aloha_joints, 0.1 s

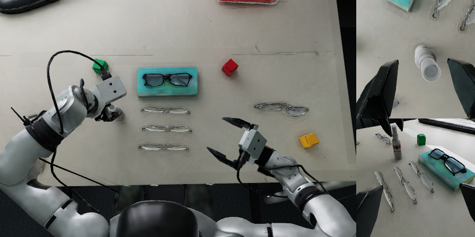R joints -22 -104 65 -22 73 -41 31, 226 -127 136, 44 86 -25, 89 -45 -1, 80. L joints -86 70 -70 -6 -54 64 -43, 298 148 103, 18 -29 -94, -85 -52 0, 52. Camera 128 -21 861, 18 -1 -98, 3 -100 1
[-1.493, 1.225, -1.220, -0.107, -0.944, 1.123, -0.748, 0.64, -0.384, -1.814, 1.135, -0.383, 1.270, -0.713, 0.539, 0.98]

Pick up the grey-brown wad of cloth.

[-1.602, 1.321, -1.240, -0.149, -0.919, 1.164, -0.897, 0.63, -0.384, -1.815, 1.135, -0.383, 1.270, -0.713, 0.539, 0.98]
